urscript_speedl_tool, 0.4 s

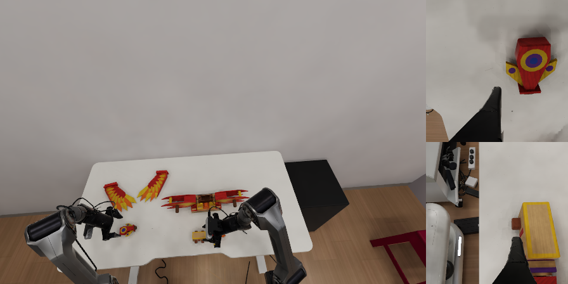R -47 995 266, -71 71 -3, -4 0 100, 52. L -460 993 298, 31 95 7, -18 -2 98, 79. Camera 1073, -1 77 63, 100 1 0

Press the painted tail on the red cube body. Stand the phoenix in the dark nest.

speedl(in_tool([0.000, 0.000, 0.000, 0.00, 0.00, 0.00]), a=5) # right
rq_move(124) # right
speedl(in_tool([0.004, -0.004, 0.029, 0.01, -0.01, -0.02]), a=5) # left
rq_move(52) # left
